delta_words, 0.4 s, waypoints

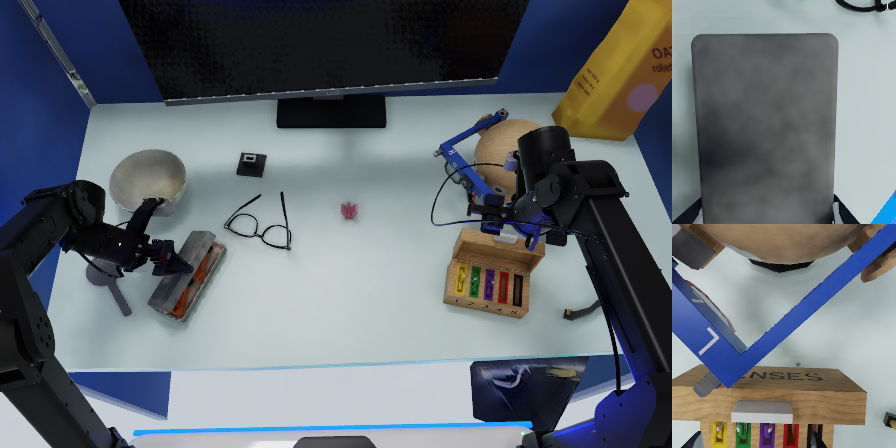R 283 700 358, 6 96 27, 98 0 -20, 53. L -281 812 337, 63 77 1, 74 -60 -31, 60. Camera 864, 0 89 46, 100 0 0

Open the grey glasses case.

R right 0 tipaway 0 open 1 L left 2 up 4 near 3 tipnear 3 tipright 7 close 6
